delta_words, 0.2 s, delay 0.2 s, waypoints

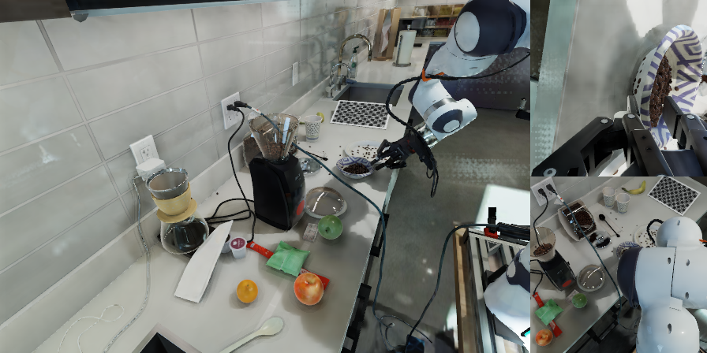R 400 563 896, -72 68 16, -66 -73 16, 29. Camera 609, -4 55 83, 100 6 0

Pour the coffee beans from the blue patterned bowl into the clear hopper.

R left 14 down 20 away 6 tipright 2 close 7
